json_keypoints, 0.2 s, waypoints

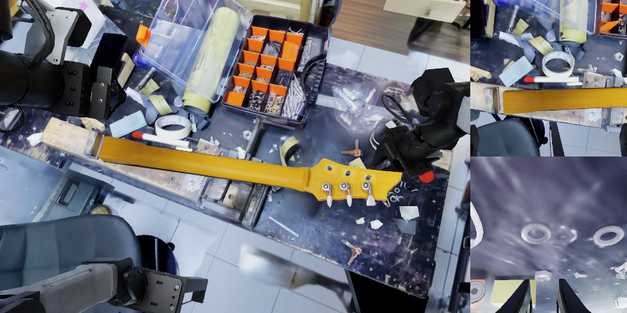R 337 -147 23, -22 38 -90, -85 -53 -2, 20. L 278 350 314, 45 -2 -89, -2 -100 1, 98. Camera 70 40 721, 32 16 -93, 20 -97 -10
{"right": {"points": [363.2, -192.7, 130.4, 353.5, -136.6, 23.0, 319.8, -157.8, 22.3]}, "left": {"points": [224.4, 352.3, 420.9, 276.6, 291.2, 314.0, 279.3, 409.2, 313.0]}}

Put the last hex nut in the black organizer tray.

{"right": {"points": [363.2, -187.2, 121.3, 352.5, -132.0, 13.4, 318.5, -154.1, 13.1]}, "left": {"points": [224.4, 352.2, 420.9, 276.5, 291.0, 314.0, 279.3, 409.2, 313.1]}}
